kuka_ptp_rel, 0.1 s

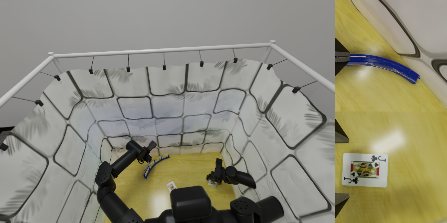R joints -50 -72 84 -114 -142 13 -62, 318 -291 51, 4 -1 -100, -44 -90 -1, 75. L joints -82 46 -88 -89 77 69 -2, 511 217 144, 21 -15 -97, -71 -71 -5, 2. Camera -64 75 1297, 70 -4 -72, -9 -100 -3

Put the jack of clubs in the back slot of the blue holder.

R: PTP_REL {A1 -0.07, A2 0.09, A3 -0.05, A4 0.85, A5 -0.94, A6 0.24, A7 -0.11}
R: GRIP(74.5)
L: PTP_REL {A1 0.25, A2 -0.17, A3 -0.16, A4 0.30, A5 -0.26, A6 -0.36, A7 -0.04}
L: GRIP(0.0)
